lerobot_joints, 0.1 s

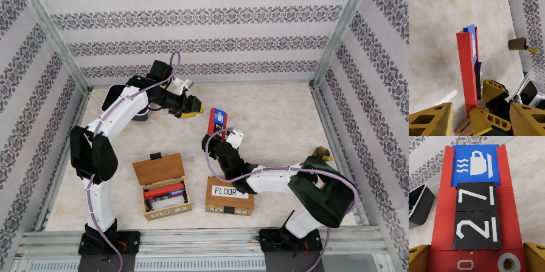R joints 48 87 32 31 31 49, 330 -71 128, 91 23 -34, 1 -84 -54, 70. L joints -25 116 110 -54 44 -19, 392 1 215, 5 -77 -63, -32 -61 72, 44. Camera -167 -41 893, 56 2 -83, -1 -100 -3
{"right_j1.pos": 48.1, "right_j2.pos": 87.2, "right_j3.pos": 32.2, "right_j4.pos": 31.1, "right_j5.pos": 31.1, "right_j6.pos": 48.8, "right_grip.pos": 75, "left_j1.pos": -24.7, "left_j2.pos": 115.9, "left_j3.pos": 109.7, "left_j4.pos": -53.7, "left_j5.pos": 44.3, "left_j6.pos": -18.7, "left_grip.pos": 47}

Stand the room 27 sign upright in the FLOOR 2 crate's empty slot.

{"right_j1.pos": 47.7, "right_j2.pos": 85.9, "right_j3.pos": 32.8, "right_j4.pos": 35.7, "right_j5.pos": 29.6, "right_j6.pos": 50.5, "right_grip.pos": 63, "left_j1.pos": -24.7, "left_j2.pos": 115.9, "left_j3.pos": 109.7, "left_j4.pos": -53.7, "left_j5.pos": 44.3, "left_j6.pos": -18.7, "left_grip.pos": 47}
